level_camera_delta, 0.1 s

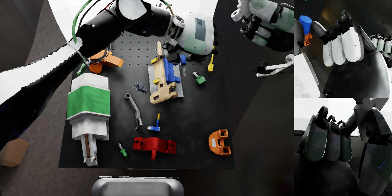R 202 378 369, -58 -70 42, 14 -59 -79, 9, tips 41 88 66, 43 57 73, 23 76 1, 39 72 -12, 53 71 -25. L 84 559 349, 0 94 -35, 100 3 8, 14, tips 34 -92 74, 36 -56 80, 15 -76 10, 30 -76 -4, 44 -76 -15. Camera 700, -2 92 39, 100 3 0

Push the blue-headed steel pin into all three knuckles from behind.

R498544495473508515491t500500500i500500500 L463508508499499497486t500500500i500500500
